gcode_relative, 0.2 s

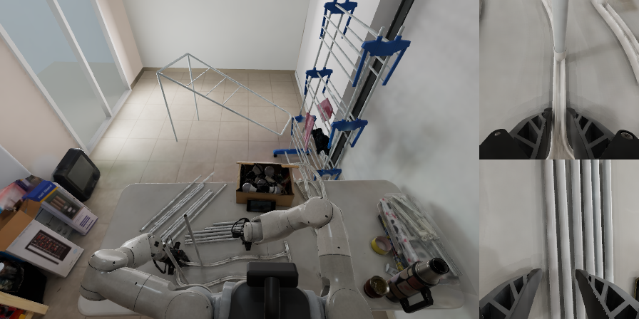R 401 59 46, 31 23 -92, 94 7 33, 39. L 267 343 13, -1 -53 -85, -100 3 0, 14. Camera -107 80 1196, 68 1 -74, 3 -100 1

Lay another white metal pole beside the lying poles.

T1 G91 G1 X-4.3 Y6.4 Z9.7 A7.9 B1.6 C1.1 S39.9
T2 G91 G1 X0.0 Y0.0 Z0.0 A0.0 B0.0 C0.0 S0.0
